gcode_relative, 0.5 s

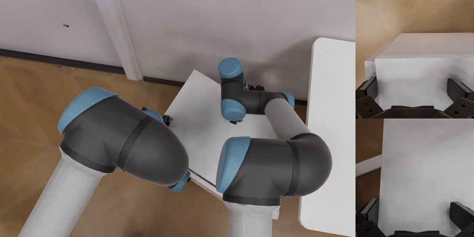R 682 -139 -276, -21 -38 -90, -92 40 5, 85. L 533 173 -277, 4 -5 -100, 92 -40 5, 85. Camera 320 69 989, 23 4 -97, 16 -99 0

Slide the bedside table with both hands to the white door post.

T1 G91 G1 X-2.6 Y0.6 Z1.2 A-0.5 B-0.3 C-1.7 S84.6
T2 G91 G1 X3.0 Y8.8 Z-0.9 A0.0 B0.4 C-1.7 S85.0
